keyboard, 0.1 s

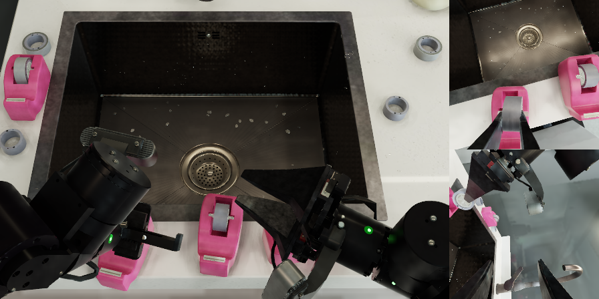R 35 519 259, -89 -5 46, 10 -99 9, 49. L -114 588 258, 15 85 51, 96 0 -27, 18. Camera 686, 1 86 51, 100 -1 0

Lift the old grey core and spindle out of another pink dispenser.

L> d12 r11 w2 i4 e6 l2 x14
